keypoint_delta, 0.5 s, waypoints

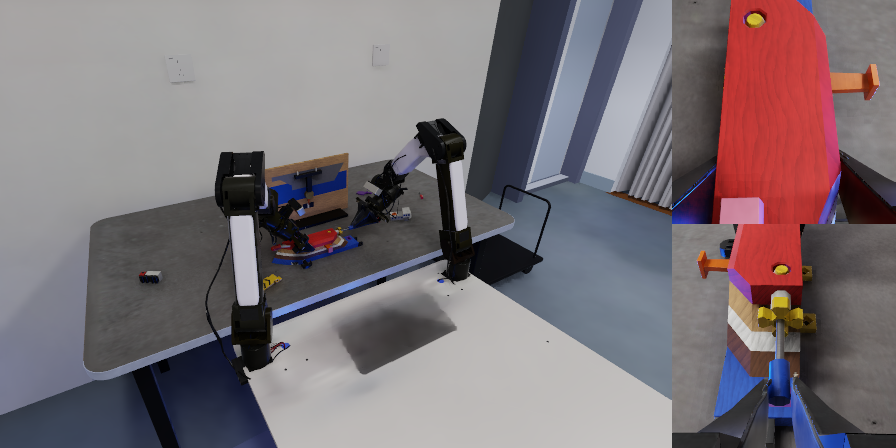R 61 609 1061, -74 51 -44, -50 1 87, 10. L -89 619 962, 61 71 35, 48 2 -87, 54. Camera 666, 0 49 87, 100 0 0

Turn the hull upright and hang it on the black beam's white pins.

R482500490497500505504500493 L500500500480499536519501464
